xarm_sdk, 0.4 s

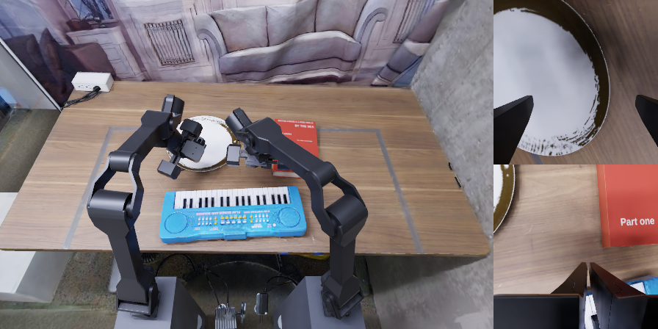R 380 -58 108, 36 -15 -92, -14 -98 10, 3. L 425 176 77, 27 -16 -95, -86 41 -31, 86. Camera -114 10 822, 56 -3 -83, -1 -100 3
right.set_servo_cartesian([379.8, -58.2, 108.5, 173.6, -22.2, -6.0])
right.set_gripper_position(27)
left.set_servo_cartesian([424.9, 176.4, 77.3, -162.0, -1.6, -115.7])
left.set_gripper_position(850)

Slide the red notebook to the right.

right.set_servo_cartesian([482.5, -82.6, 88.6, 170.0, -23.9, -7.0])
right.set_gripper_position(5)
left.set_servo_cartesian([430.4, 188.2, 56.9, -162.0, -1.6, -114.1])
left.set_gripper_position(848)
